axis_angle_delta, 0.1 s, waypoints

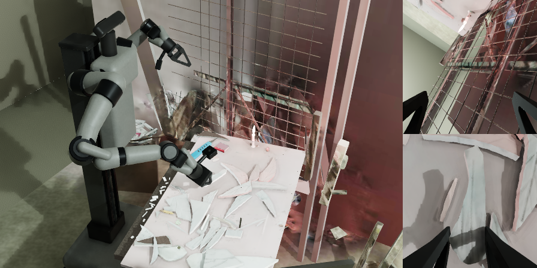R 422 -126 59, 25 56 -79, 89 -45 -4, 36. L 202 264 330, 78 1 -62, -34 84 -42, 89. Camera 883 -1453 1231, -28 78 -56, 94 34 0

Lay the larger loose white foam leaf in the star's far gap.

right position: 3.8 2.6 0.7; rotation: -0.76 0.65 -0.02 0.6; gripper: 3.1
